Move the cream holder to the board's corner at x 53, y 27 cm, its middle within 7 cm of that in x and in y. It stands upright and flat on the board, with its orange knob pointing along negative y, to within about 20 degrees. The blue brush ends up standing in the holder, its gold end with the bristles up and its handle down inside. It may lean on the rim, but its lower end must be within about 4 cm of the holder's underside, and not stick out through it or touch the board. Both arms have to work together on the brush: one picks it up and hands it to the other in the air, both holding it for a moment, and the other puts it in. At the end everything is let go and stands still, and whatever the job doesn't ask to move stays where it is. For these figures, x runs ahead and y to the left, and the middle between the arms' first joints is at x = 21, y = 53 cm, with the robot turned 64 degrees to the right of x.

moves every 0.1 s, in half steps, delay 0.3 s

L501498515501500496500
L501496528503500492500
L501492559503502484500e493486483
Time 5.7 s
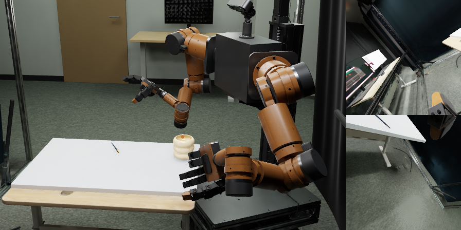C520 R443678821426561472534498406150e529671856 L505678563412535467464497593151e591663551

L502490585503504478500e486480478
L505490608505506472500
L502484621507504468500
L500480627507504468500
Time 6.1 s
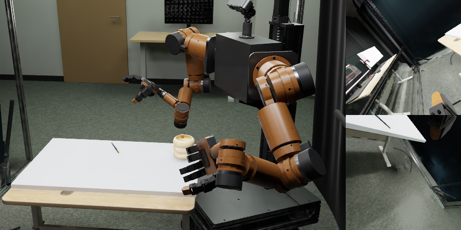C520 R443678821426561472534498406150e529671856 L505677573416544468463498593151e588662550

L502482628509506469500e425480516
L502482628509506469500e423482526
L503484626507504468500
L500482627509504469500
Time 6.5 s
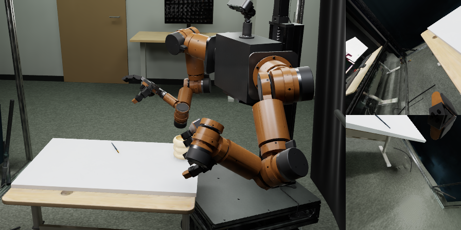C520 R443678821426561472534498406150e529671856 L507675599430566472465502594151e575660553

L502482628509506469500
L502480628509506467500
L504480628509504467500
L504486628509504469500
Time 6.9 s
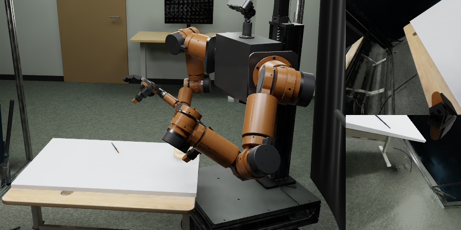C520 R443678821426561472534498406150e529671856 L508672626449583478468505595151e559657563

L504492628508504471500
L504502628507504475500
L505510627506504477500
L507516625505502479500
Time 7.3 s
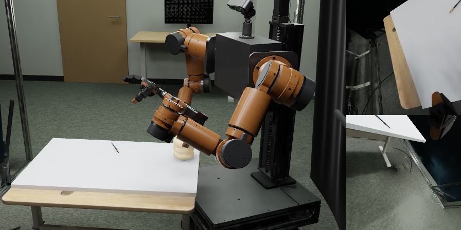C520 R443678821426561472534498406150e529671856 L509669653471594485472507596151e547655582

L507520625505502480500
L508520613504502482500
L506516597503502484500e492478578
L504510567502502488500
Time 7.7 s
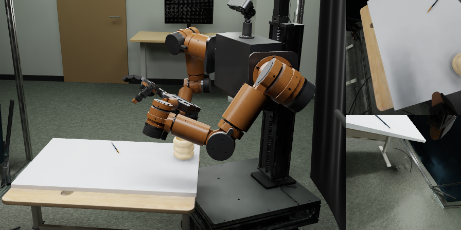C520 R443678821426561472534498406150e529671856 L510672680487599489475507597151e542652601

L505504542503502492500
L500502519
L501500504
hold
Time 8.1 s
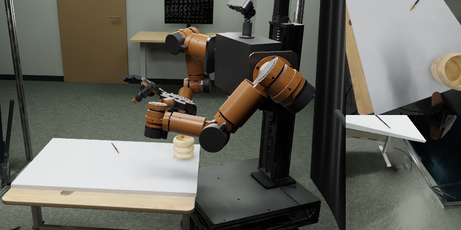C520 R443678821426561472534498406150e529671856 L511676698497600492477507597151e541649615

hold
hold
L494510498
L489518494
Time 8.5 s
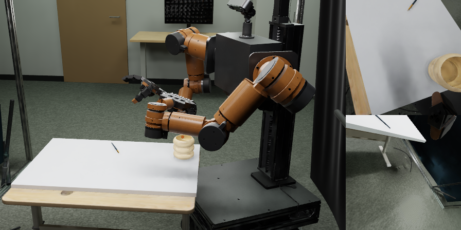C520 R443678821426561472534498406150e529671856 L511676699498600492477507597151e541648616

L486534491
L482550492
L486560493
L489564494
L496556499498498499488
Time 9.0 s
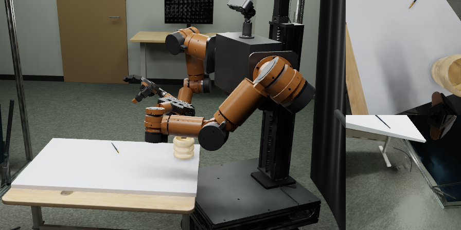C520 R443678821426561472534498406150e529671856 L508682698497600492477507597151e540648616

L499544502498498499488
L501530504500500500483
L502518507501500498484
L502508507500500500484
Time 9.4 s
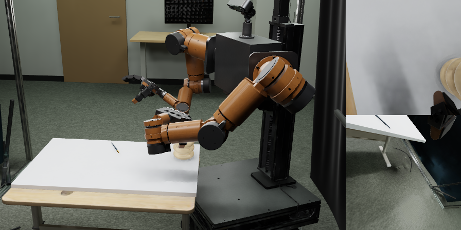C520 R443678821426561472534498406150e529671856 L506694697497600492477507597140e540647617

L500502506500500500484
L501502504500500500485e493492495
L501500504500500500486e494492494
L500502500498500499481
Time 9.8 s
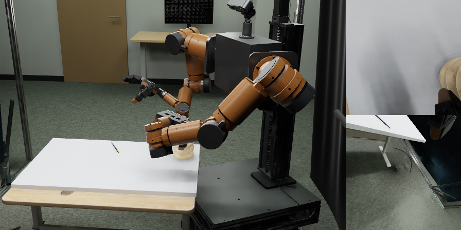C520 R443678821426561472534498406150e529671856 L506698699498600492477507597107e540646618

L499500502500500500485
L501498503500500500495
hold
L500492500
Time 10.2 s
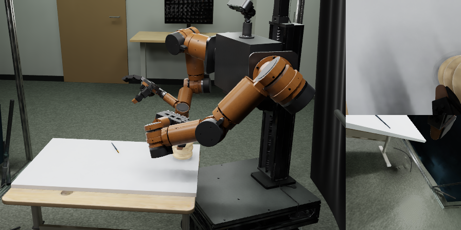C520 R443678821426561472534498406150e529671856 L506698700498600492477508597075e539645617

L500484500
L500478500
L500476500
L498480499
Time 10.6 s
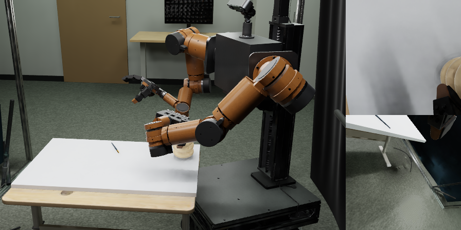C520 R443678821426561472534498406150e529671856 L506697700498600491476508597078e539645617

L498486499
L500492500
hold
hold
